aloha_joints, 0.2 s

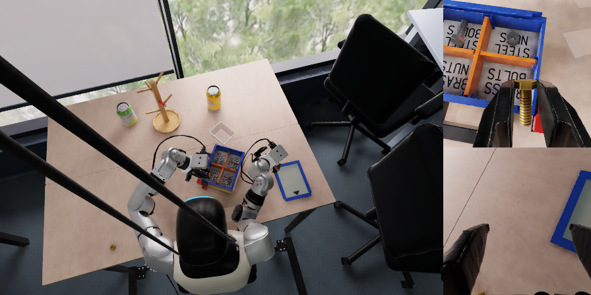R joints -48 4 -41 -18 40 66 -68, 346 -265 83, 57 -51 -64, -80 -53 -29, 72. L joints -74 38 -48 13 -22 30 -76, 291 -7 106, -18 -67 -72, -97 26 0, 18. Camera -87 -39 1041, 46 -3 -89, -11 -99 -2
[-1.285, 0.665, -0.835, 0.230, -0.376, 0.523, -1.321, 0.22, -0.839, 0.065, -0.720, -0.320, 0.699, 1.150, -1.190, 0.88]

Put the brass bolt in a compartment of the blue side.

[-1.418, 0.491, -0.943, 0.487, -0.274, 0.419, -1.402, 0.00, -1.017, 0.082, -0.854, -0.084, 0.559, 0.888, -1.400, 0.88]
